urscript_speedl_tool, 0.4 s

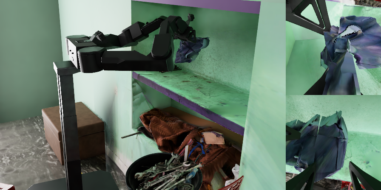R 266 312 1743, 60 66 45, 61 0 -80, 59. L 268 313 1844, 60 35 -72, -25 94 24, 12. Camera 626, 0 34 94, 100 0 0

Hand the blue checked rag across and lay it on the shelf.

speedl(in_tool([-0.017, 0.000, -0.080, 0.03, 0.08, -0.12]), a=5) # right
rq_move(102) # right
speedl(in_tool([-0.019, 0.016, -0.026, -0.03, -0.17, -0.07]), a=5) # left
rq_move(255) # left
